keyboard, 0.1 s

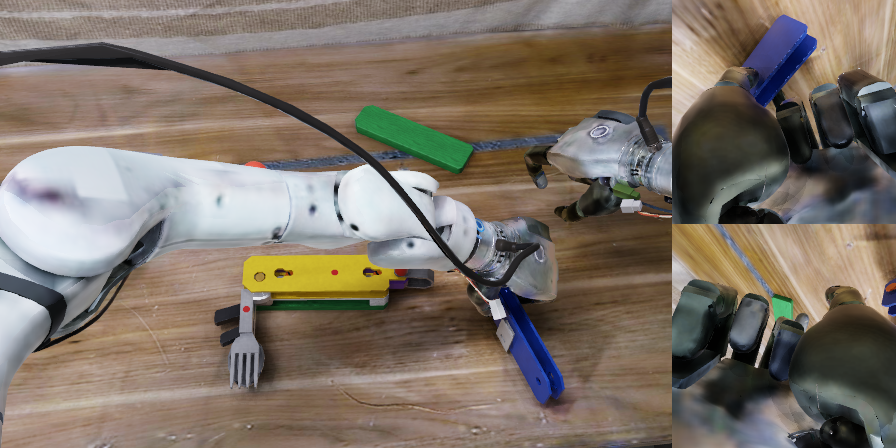R 270 739 559, -9 98 19, 42 21 -88, 30, tips -11 -139 245, -9 -177 245, 5 -144 145, 30 -140 147, 46 -147 132. L 216 823 454, -7 96 26, 94 -2 34, 19, tips -44 150 232, -43 179 230, -22 150 141, 1 149 140, 15 160 128. Camera 881, 0 82 57, 100 0 0

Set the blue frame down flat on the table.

R> z2 L> f4 s1 k1 x19
